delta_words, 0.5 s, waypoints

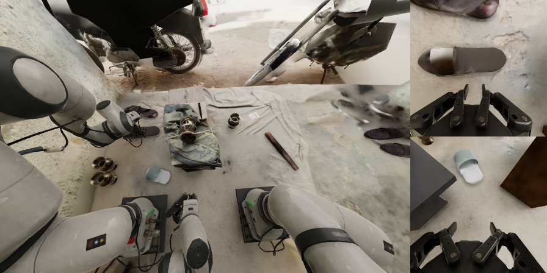R -90 778 -73, -26 91 31, 72 -4 69, 89. L -429 788 343, 5 100 -1, 100 -5 5, 40. Camera 864, 4 91 41, 100 -5 0

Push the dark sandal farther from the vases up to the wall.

R right 0 open 1 L left 52 up 44 away 25 tipaway 10 cw 3 close 1
